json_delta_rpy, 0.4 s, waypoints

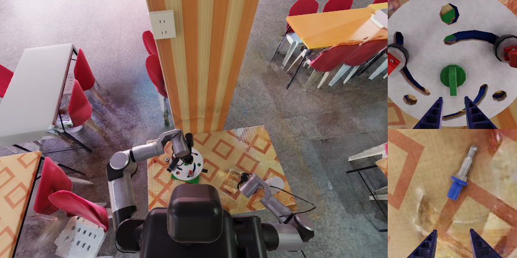R 289 -335 91, 26 -14 -96, -96 9 -27, 37. L 381 37 292, 0 -2 -100, 65 76 -2, 26. Camera 37 -32 1314, 48 2 -88, 0 -100 -2

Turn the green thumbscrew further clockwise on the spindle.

{"right": {"position": {"x": 19.5, "y": -29.7, "z": -23.1}, "rotation": {"roll": 7.5, "pitch": 14.3, "yaw": -21.2}, "grip": 0.37}, "left": {"position": {"x": 0.2, "y": 0.0, "z": 0.0}, "rotation": {"roll": -0.1, "pitch": -0.1, "yaw": 0.0}, "grip": 0.26}}
